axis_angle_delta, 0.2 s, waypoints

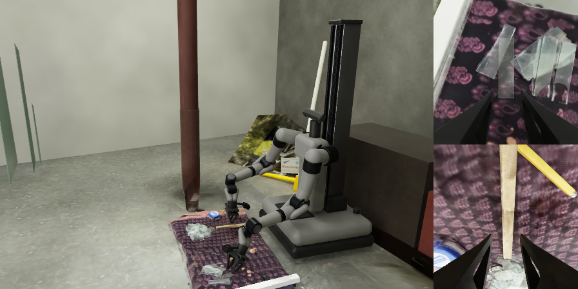R 398 -185 51, 3 -1 -100, 8 100 -1, 42. L 527 250 29, 52 18 -84, 33 -95 0, 41. Camera 967 1696 1116, -24 -93 -29, -97 25 0

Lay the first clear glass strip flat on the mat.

right position: -0.8 0.4 -2.9; rotation: 0.34 0.84 0.42 1.5; gripper: 4.2
left position: 0.8 0.4 -1.7; rotation: 0.17 -0.79 0.59 1.1
